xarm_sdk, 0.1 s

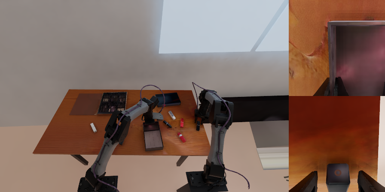R 364 -385 18, -39 14 -91, -35 -94 1, 41. L 367 -12 37, 1 -15 -99, -100 -5 0, 3. Camera -116 54 884, 66 -3 -75, -5 -100 0
right.set_servo_cartesian([364.5, -385.0, 18.2, 179.6, 24.3, -20.8])
right.set_gripper_position(388)
left.set_servo_cartesian([366.7, -12.2, 37.2, 180.0, -8.6, -86.9])
left.set_gripper_position(31)

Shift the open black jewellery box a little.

right.set_servo_cartesian([364.4, -384.6, 18.8, 179.4, 24.4, -21.1])
right.set_gripper_position(378)
left.set_servo_cartesian([360.6, 7.7, 39.2, 179.6, -7.9, -72.4])
left.set_gripper_position(0)
